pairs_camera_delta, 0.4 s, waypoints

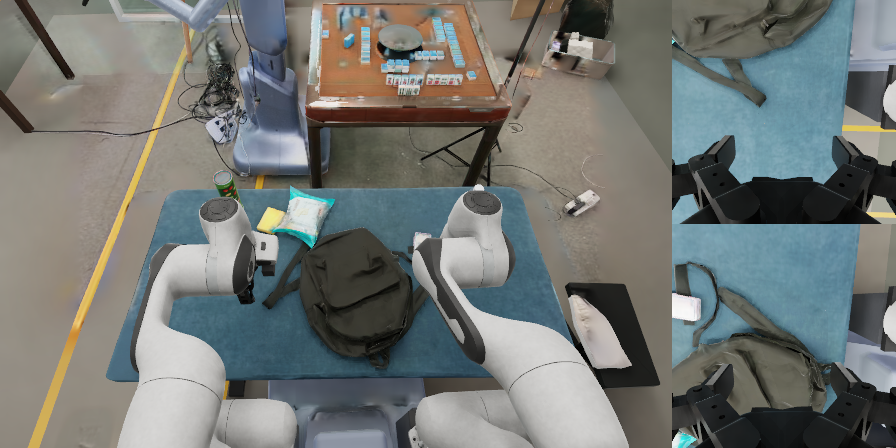R 274 134 995, 1 54 84, 5 84 -54, 85. L -213 150 983, 0 54 84, 3 84 -54, 85. Camera 1226, 0 -54 -84

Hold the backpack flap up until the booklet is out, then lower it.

L: position x=+31 y=+11 z=+19 rotation rx=+2.6 ry=+5.7 rz=-0.9 grip=-12
